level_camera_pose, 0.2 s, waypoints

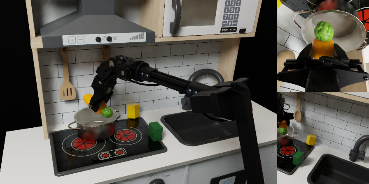R -101 313 640, -36 85 38, -50 17 -85, 35. Camera 467, 1 39 92, 100 -3 0
R475578410464585538450517415035

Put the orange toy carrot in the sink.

R479573410458577548445521419000
